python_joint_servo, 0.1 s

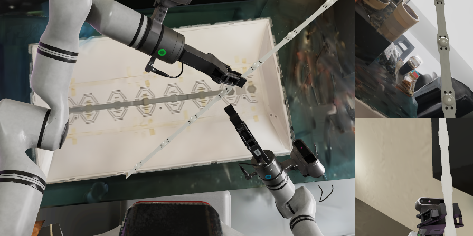R joints -10 119 -111 -45 -13 -100 92, 269 -121 289, 59 55 59, 64 12 -76, 35. L joints -72 -108 71 50 95 95 -167, 338 -124 328, -24 -85 -46, -69 -19 70, 14. Camera 158 -3 897, 17 0 -98, 0 -100 0
right.servo_j([-0.173, 2.082, -1.935, -0.786, -0.231, -1.747, 1.606])
right.gripper.move(0.035)
left.servo_j([-1.254, -1.893, 1.239, 0.875, 1.651, 1.666, -2.912])
left.gripper.move(0.014)

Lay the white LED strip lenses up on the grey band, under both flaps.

right.servo_j([-0.176, 1.994, -1.899, -0.802, -0.196, -1.766, 1.663])
right.gripper.move(0.036)
left.servo_j([-1.245, -1.882, 1.278, 0.929, 1.692, 1.676, -2.911])
left.gripper.move(0.000)
